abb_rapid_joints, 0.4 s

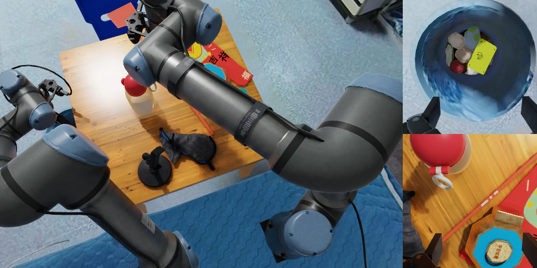R joints -60 -106 -79 -85 90 -32, 590 -62 287, 1 0 -100, 88 -48 0, 87. L joints -67 -131 -87 -52 90 70, 685 399 -5, 0 0 -100, -74 -67 0, 88. Camera 79 28 1046, 33 -12 -94, -35 -94 0
T_ROB_R: MoveAbsJ [-59.8,-105.7,-79.3,-84.9,90.2,-31.9], vmax, fine, tool0;
T_ROB_R: g_MoveTo 86.8;
T_ROB_L: MoveAbsJ [-67.0,-130.9,-86.5,-52.5,90.0,70.0], vmax, fine, tool0;
T_ROB_L: g_MoveTo 87.6;

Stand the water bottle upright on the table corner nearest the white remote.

T_ROB_R: MoveAbsJ [-52.8,-112.6,-69.7,-87.6,90.2,-20.9], vmax, fine, tool0;
T_ROB_R: g_MoveTo 87.6;
